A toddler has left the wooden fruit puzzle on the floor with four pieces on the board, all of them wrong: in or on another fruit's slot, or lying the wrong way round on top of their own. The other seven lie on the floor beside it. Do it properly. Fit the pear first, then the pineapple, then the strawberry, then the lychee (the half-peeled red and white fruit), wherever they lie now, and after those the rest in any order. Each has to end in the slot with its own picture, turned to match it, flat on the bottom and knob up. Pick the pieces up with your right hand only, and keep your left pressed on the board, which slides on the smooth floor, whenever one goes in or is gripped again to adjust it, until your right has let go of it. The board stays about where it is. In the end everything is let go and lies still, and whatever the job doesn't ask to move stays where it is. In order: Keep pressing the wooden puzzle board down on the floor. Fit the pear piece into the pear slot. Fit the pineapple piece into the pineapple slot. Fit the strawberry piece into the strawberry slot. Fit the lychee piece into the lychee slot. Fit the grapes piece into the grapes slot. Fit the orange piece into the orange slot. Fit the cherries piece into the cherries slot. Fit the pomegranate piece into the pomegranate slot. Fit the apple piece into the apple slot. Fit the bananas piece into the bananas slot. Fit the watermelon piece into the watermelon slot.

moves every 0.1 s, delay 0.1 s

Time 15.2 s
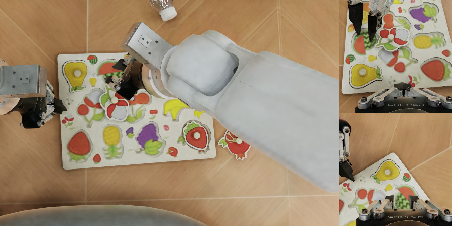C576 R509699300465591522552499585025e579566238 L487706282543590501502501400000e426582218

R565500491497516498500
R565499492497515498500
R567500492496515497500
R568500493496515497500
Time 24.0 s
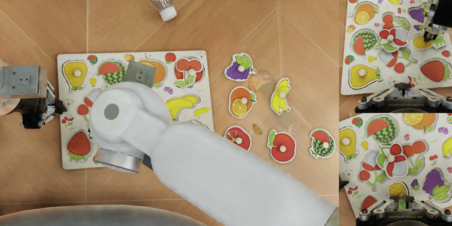C576 R509704271501600503596500473012e572582222 L487706282543590501501501400000e425580219

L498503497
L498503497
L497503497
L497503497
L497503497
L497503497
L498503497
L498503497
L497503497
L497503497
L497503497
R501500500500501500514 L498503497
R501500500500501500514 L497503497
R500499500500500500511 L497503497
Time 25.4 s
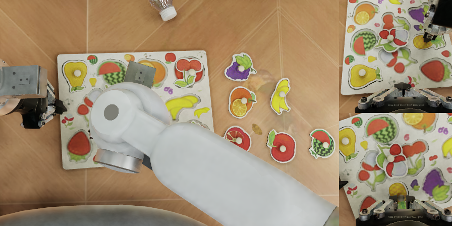C576 R510705271501600504596500474018e572582222 L487706282543590501501501400000e425580219

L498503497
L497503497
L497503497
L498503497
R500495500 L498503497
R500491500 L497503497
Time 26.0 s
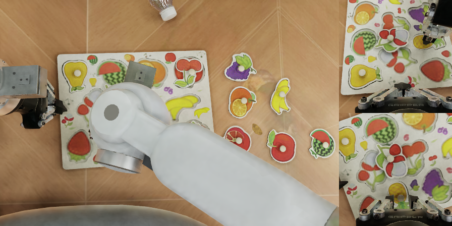C576 R510704270501600504596500474025e573582222 L487706282543590501501501400000e425580219

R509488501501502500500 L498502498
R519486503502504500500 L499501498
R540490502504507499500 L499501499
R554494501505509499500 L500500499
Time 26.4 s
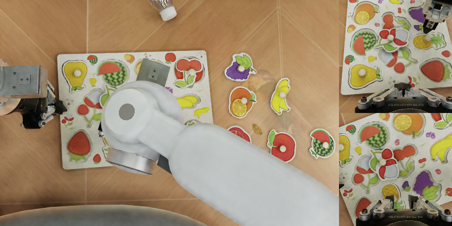C576 R515700271502600506595500470025e579581220 L487706282543590501502501400000e425580219

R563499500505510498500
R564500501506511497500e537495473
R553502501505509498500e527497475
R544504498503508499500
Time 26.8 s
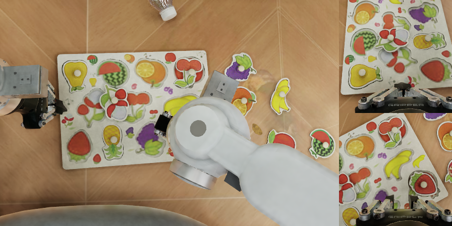C576 R539699273506599513590500457025e594578213 L487706282543590501502501400000e425580219

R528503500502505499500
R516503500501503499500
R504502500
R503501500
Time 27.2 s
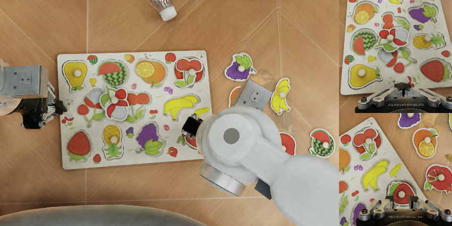C576 R549700272508599515587500452025e599577208 L487706282543590501502500400000e424580220

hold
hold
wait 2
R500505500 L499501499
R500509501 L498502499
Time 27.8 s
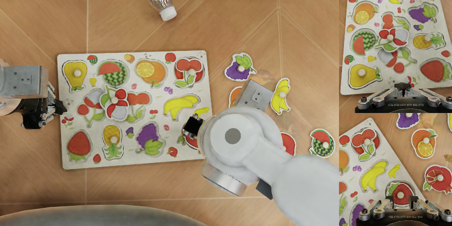C576 R550700273508599515587500451025e599577208 L487706282543590501502500400000e424580220

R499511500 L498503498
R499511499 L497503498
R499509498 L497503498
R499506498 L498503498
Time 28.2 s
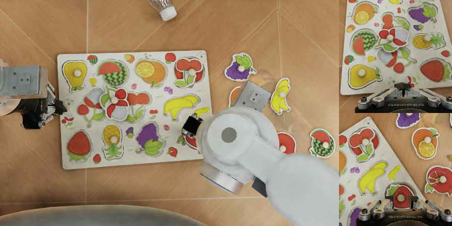C576 R550704273509598515587500451025e597578209 L487706282543590501501501400000e424580220

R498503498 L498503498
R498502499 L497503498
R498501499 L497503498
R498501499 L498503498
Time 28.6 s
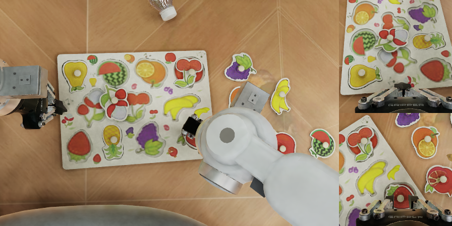C576 R550705273509598515587500451025e596579209 L487706282543590501501501400000e424580220

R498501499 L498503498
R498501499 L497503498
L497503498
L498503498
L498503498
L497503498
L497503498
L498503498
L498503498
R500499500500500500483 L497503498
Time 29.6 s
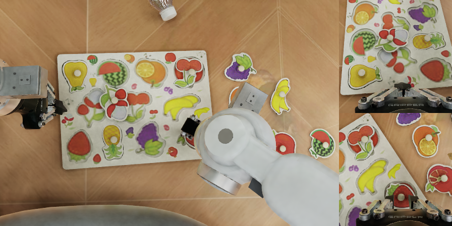C576 R550705273508599515587500451025e596579209 L487706282543590501501501400000e424580220

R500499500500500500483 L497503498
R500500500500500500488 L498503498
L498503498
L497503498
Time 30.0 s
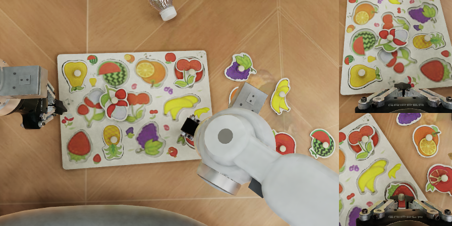C576 R549705273508599515587500451012e596579209 L487706282543590501501501400000e424580220

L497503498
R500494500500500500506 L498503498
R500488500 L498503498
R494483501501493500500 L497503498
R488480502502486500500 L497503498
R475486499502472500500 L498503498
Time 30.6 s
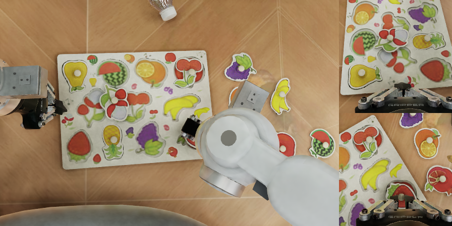C576 R548701273508598516590500457012e598577209 L487706282543590501501501400000e424580220

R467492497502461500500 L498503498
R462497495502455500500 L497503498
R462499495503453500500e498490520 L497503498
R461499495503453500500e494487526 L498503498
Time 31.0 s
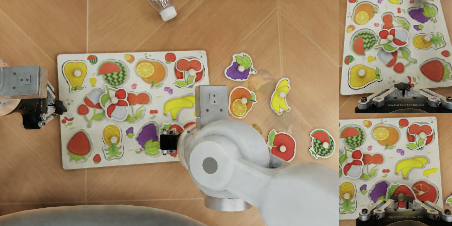C576 R535698272497598521599500512012e600573215 L487706282543590501501501400000e424580220

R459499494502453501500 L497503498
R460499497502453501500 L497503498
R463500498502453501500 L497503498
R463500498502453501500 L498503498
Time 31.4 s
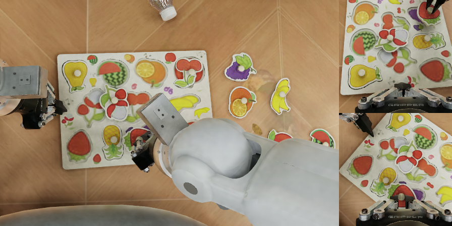C576 R518698269481597517569501573012e595567227 L487706282543590501501501400000e424580220

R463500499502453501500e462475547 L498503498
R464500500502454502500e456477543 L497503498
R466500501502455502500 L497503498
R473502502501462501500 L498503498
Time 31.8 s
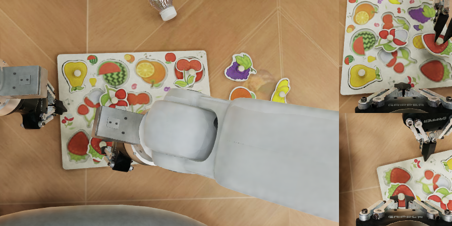C576 R502697266470595501508501600012e581559243 L487706282543590501501501400000e424580220

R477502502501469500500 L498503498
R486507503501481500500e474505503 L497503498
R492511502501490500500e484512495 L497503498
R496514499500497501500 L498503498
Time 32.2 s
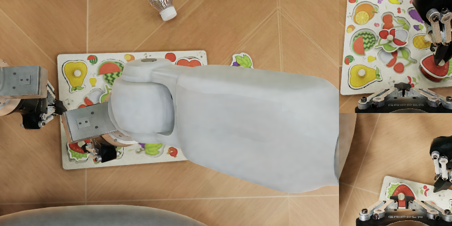C576 R494699267471595491470500596012e567557249 L487706282543590501501501400000e424580220

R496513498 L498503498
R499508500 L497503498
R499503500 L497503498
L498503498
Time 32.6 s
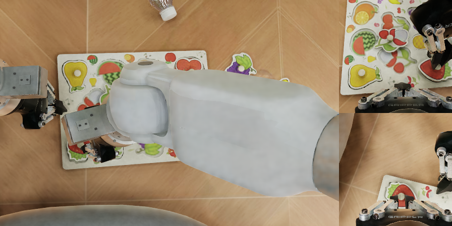C576 R494703267471595491469500595012e564561247 L487706282543590501501501400000e424580220

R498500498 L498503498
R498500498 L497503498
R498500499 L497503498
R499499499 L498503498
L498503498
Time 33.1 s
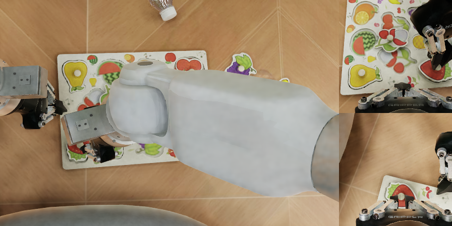C576 R493703266470595490469500595012e564561247 L487706282543590501501501400000e424580220

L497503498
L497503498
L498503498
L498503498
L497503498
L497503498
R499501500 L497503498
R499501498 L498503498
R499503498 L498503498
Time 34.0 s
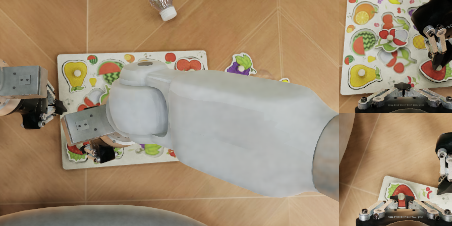C576 R493703266470595491469500595012e564561247 L487706282543590501501501400000e424580220

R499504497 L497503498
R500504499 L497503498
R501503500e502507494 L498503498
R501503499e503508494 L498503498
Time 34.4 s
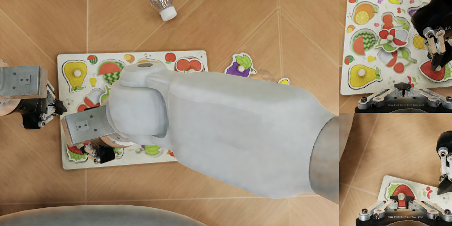C576 R494704266471595490468500595012e564562246 L487706282543590501501501400000e424580220

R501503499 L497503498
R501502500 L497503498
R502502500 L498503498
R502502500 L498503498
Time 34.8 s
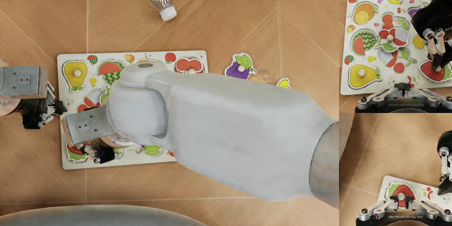C576 R493704266470595490469500595012e565563245 L487706282543590501501501400000e424580220

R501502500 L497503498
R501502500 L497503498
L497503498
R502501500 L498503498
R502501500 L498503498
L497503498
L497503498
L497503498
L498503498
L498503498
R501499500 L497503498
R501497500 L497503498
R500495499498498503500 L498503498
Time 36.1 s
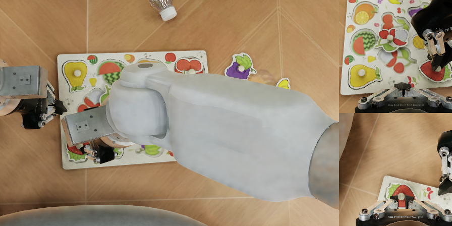C576 R494704266470595491469500595011e565563245 L487706282543590501501501400000e424580220

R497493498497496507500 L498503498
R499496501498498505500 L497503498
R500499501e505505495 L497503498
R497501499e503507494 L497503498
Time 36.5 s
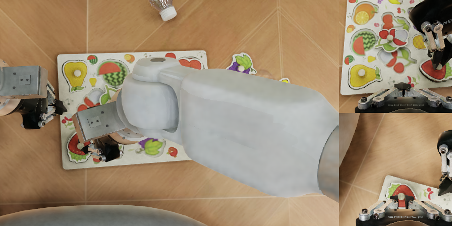C576 R494703266466593487466500594011e566563244 L487706282543590501501501400000e424580220

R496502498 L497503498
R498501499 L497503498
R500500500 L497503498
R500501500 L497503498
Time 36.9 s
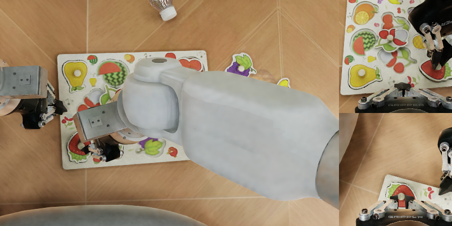C576 R494704266465593487466500594011e567565243 L487706282543590501501501400000e424580220

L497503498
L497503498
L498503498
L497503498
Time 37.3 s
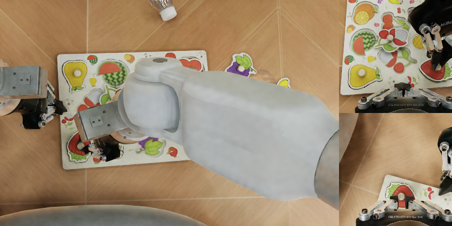C576 R494704266465593487466501594011e567565243 L487706282543590501501501400000e424580220

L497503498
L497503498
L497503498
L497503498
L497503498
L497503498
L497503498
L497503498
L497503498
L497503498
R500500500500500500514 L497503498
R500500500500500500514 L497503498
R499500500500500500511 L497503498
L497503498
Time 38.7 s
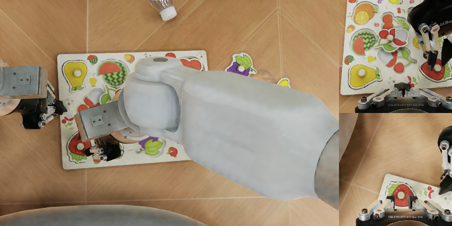C576 R494705266465593487466500594023e567565243 L487706282543590501501501400000e424580220

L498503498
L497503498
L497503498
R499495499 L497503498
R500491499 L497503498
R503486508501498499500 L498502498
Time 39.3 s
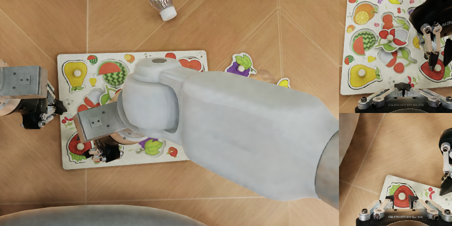C576 R494704265465593487466501594025e567565243 L487706282543590501501501400000e424580220

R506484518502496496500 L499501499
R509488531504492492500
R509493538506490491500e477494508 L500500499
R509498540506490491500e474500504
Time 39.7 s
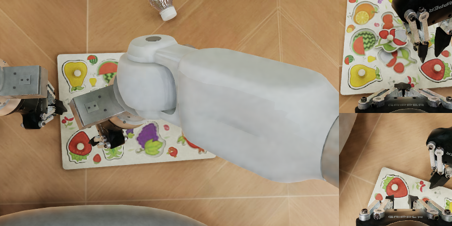C576 R497700272474596487458501591025e565561246 L487706282543590501502501400000e424580220

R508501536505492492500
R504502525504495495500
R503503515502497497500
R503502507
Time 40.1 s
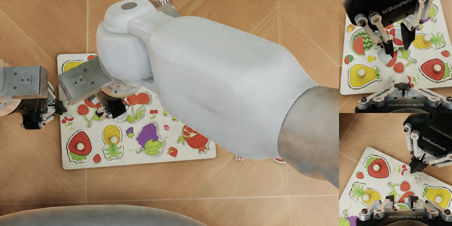C576 R500700284484598491449500586025e556561247 L487706282543590501502500400000e424580219

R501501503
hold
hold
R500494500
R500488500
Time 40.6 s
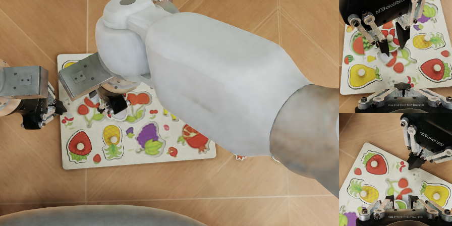C576 R500700285485598491449500586025e555561248 L487706282543590501502500400000e424580219

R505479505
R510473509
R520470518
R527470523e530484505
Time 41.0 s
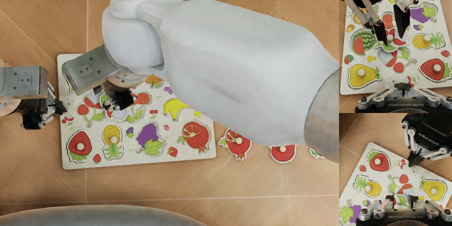C576 R503693286485598490448501586025e561556250 L487706282543590501502500400000e424580219

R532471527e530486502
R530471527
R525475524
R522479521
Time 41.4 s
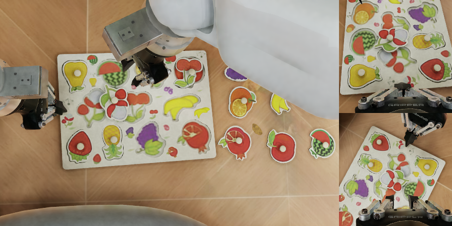C576 R517681297486598490449501586025e571549252 L487706282543590501502500400000e424580219

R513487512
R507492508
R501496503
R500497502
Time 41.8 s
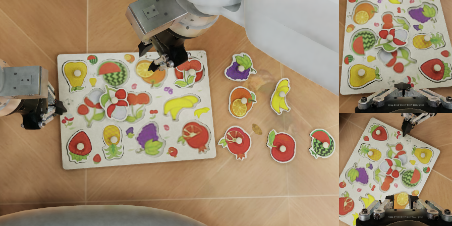C576 R520678299485598491449501586025e574547253 L487706282543590501502500400000e424580219

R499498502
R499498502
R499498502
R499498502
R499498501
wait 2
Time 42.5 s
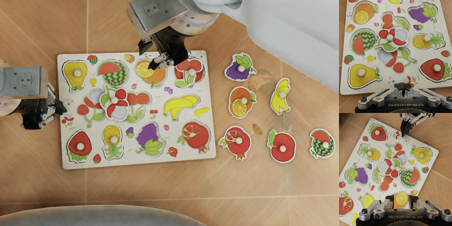C576 R520677300485598491449500586025e574546253 L487706282543590501502500400000e424580219

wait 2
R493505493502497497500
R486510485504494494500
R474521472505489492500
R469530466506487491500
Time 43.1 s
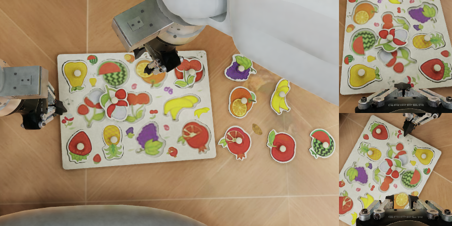C576 R517681297493600496443499582025e570548253 L487706282543590501502500400000e424580219

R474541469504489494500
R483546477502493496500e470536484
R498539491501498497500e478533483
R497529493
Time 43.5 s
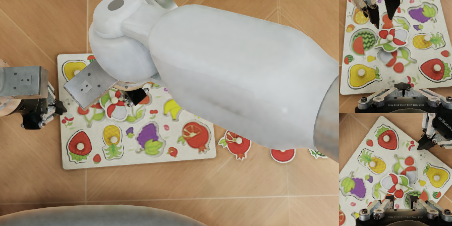C576 R510694289500600500434500576025e561556251 L487706282543590501502500400000e424580219

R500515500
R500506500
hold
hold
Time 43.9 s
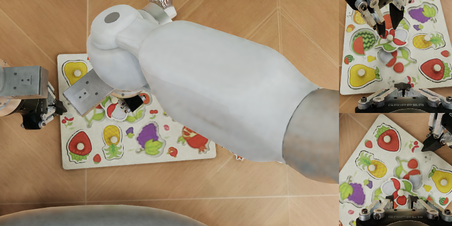C576 R510700288500600500435500576025e557561248 L487706282543590501502500400000e424580219

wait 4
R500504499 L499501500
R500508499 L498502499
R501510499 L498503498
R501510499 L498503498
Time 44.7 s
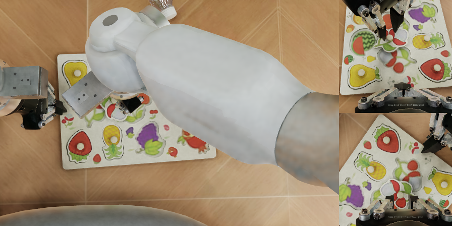C576 R509702288500600500435500576025e556562247 L487706282543590501501501400000e424580219

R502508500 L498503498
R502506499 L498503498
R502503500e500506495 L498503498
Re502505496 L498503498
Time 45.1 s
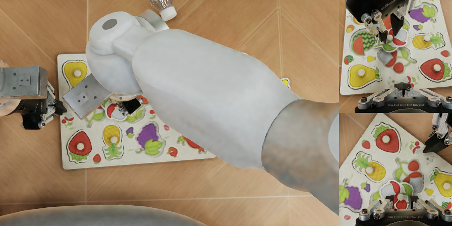C576 R509704288500600500435500576025e554564245 L487706282543590501501501400000e424580219

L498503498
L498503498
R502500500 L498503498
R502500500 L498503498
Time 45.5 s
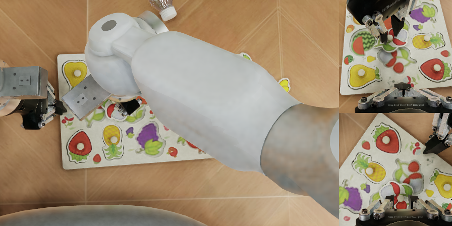C576 R509705288500600500435500576025e554565244 L487706282543590501501501400000e424580219

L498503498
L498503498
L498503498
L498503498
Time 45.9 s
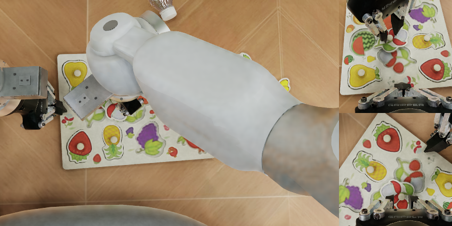C576 R509704288500600500435500576025e554565244 L487706282543590501501501400000e424580219

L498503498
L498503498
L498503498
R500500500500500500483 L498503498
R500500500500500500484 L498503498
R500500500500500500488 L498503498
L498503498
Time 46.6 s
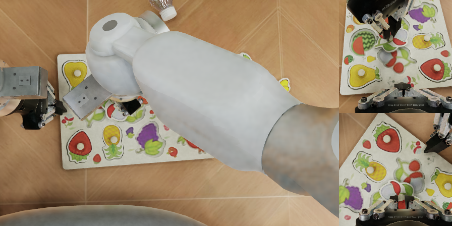C576 R509704288500600500435500576012e554565244 L487706282543590501501501400000e424580219

L498503498
L498503498
R500495500500500500506 L498503498
R500489500 L498503497
R498484501500492500500 L498503497
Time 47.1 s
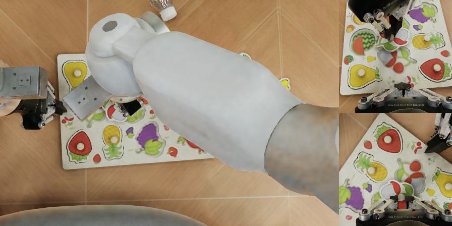C576 R510704287500600500435500576012e555564245 L487706282543590501501501400000e424580219

R497481501500485500500 L498503497
R495487500501471499500 L498503497
R495493499502460499500e501491506 L498503497
R493497496503454499500e499494504 L498503497
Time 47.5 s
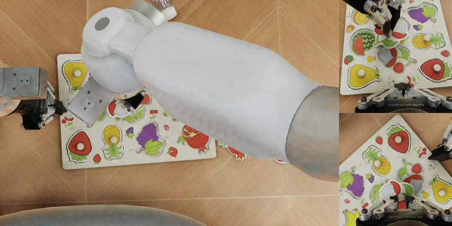C576 R509698288501600502415500553012e558559249 L487706282543590501501501400000e424580219

R490499494502454500500 L498503497
R492500495502453499500 L498503497
R493500497503452499500 L498503497
R494499496502452500500e498490506 L498503497
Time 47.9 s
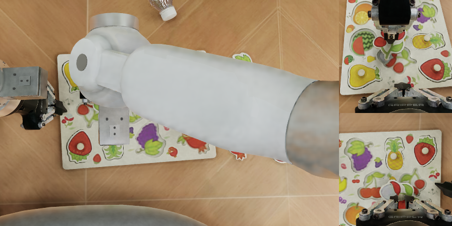C576 R504698287498600507402499479012e556555252 L487706282543590501501501400000e424580219

R496499495502452500500e499491505 L498503497
R494500495501454501500 L498503497
R495500495501453501500 L498503497
R496501497502454500500 L498503497
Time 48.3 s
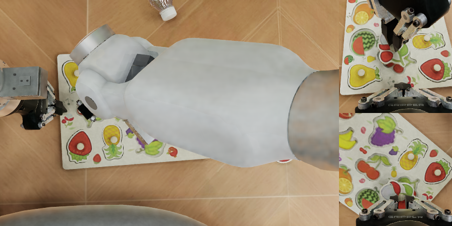C576 R501698285491599506432499427012e554551254 L487706282543590501501501400000e424580219

R498502498502455500500e490494503 L498503497
R498506499501462501500e494503498 L498503497
R497510500500471502500 L498503497
R500512500500482500500 L498503497e496498502
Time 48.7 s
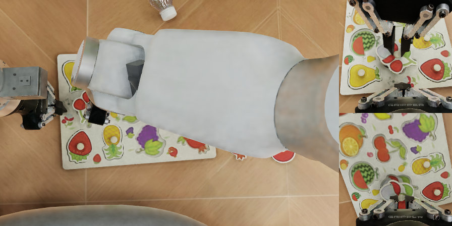C576 R499699284486599501491500400012e550549255 L487706282543590501501501400000e424580220

R499512499500491500500 L498503497e496498502
R498507499500497500500 L497503497
R498503499 L497503497
L497503497
